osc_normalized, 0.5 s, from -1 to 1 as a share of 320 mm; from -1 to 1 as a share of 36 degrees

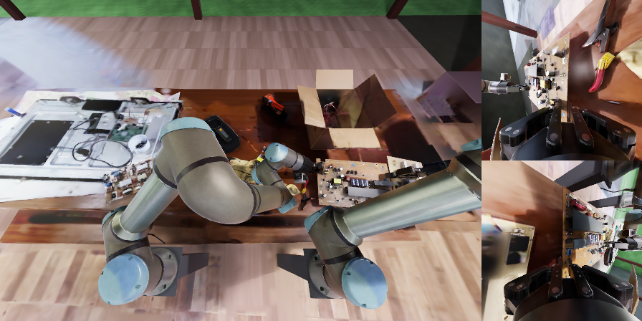R 387 -687 61, 16 70 -70, -4 71 70, 14. L 404 -362 57, 1 -79 -61, 16 60 -78, 15. Camera 75 2 775, 48 1 -88, 1 -100 -1

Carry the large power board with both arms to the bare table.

[-0.001, -0.033, -0.064, 0.000, 0.000, 0.000, 1.00, -0.001, -0.035, -0.064, 0.000, 0.000, 0.000, 1.00]
